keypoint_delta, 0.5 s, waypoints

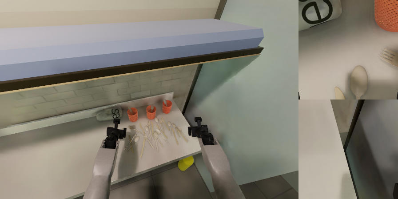R 361 734 441, 9 63 77, 99 -16 2, 90. L -238 730 425, -8 61 79, 99 14 -1, 88. Base. Camera 849, 0 70 72, 100 0 0

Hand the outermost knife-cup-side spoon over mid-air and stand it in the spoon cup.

R500500500504499500496501500 L497505464462504488555517494 B500500500
